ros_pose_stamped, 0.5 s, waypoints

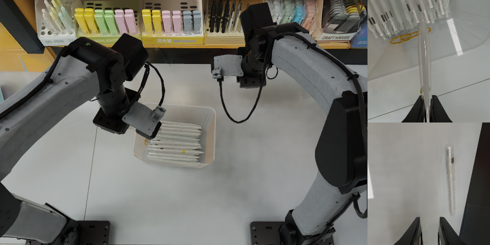R 414 -171 102, 30 5 -95, 95 6 30, 17. L 250 138 138, -2 1 -100, -93 36 2, 7. Camera -1 -3 727, 40 0 -92, 0 -100 1
right_pose: {position: {x: 0.4137, y: -0.1710, z: 0.1020}, orientation: {x: 0.674, y: 0.723, z: 0.120, w: 0.095}}
right_gripper: {position: 0.0174}
left_pose: {position: {x: 0.2500, y: 0.1378, z: 0.1376}, orientation: {x: 0.565, y: -0.825, z: -0.009, w: 0.004}}
left_gripper: {position: 0.0073}

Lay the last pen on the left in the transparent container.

right_pose: {position: {x: 0.4451, y: -0.1948, z: 0.0915}, orientation: {x: 0.622, y: 0.752, z: 0.165, w: 0.142}}
right_gripper: {position: 0.0168}
left_pose: {position: {x: 0.2493, y: 0.0105, z: 0.1413}, orientation: {x: 0.681, y: -0.732, z: -0.005, w: -0.001}}
left_gripper: {position: 0.0000}
